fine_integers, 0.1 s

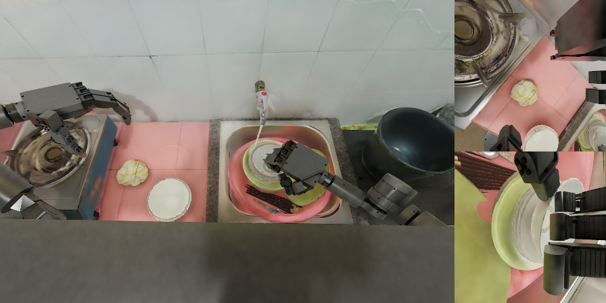R 361 -154 21, 12 27 -95, -88 -42 -23, 0, tips -61 -83 121, -59 -91 115, -31 -89 87, -6 -90 64. L 383 372 211, -34 -10 -94, 87 -40 -27, 123, tips -62 50 146, -92 188 127, -71 215 121, -11 105 32. Base. Head 0 60. Camera 61 -2 700, 48 3 -87, 2 -100 -2
36052,-15414,2070,-24179,14941,605,0,-6055,-8285,12068,-5873,-9138,11535,-3126,-8932,8696,-563,-9011,6399,38330,37227,21107,-24949,-16523,5219,12332,-6157,4977,14600,-9249,18846,12721,-7107,21485,12131,-1114,10484,3221,0,0,0,1,10475

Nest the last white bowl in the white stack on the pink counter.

36039,-15401,2547,-24179,14941,605,0,-6058,-8241,12123,-5886,-9173,11575,-3128,-8902,8622,-565,-9006,6381,38330,37221,21124,-24950,-16523,5216,12393,-6128,5016,14585,-9260,18864,12717,-7130,21521,12114,-1111,10484,3231,0,0,-1,0,10449
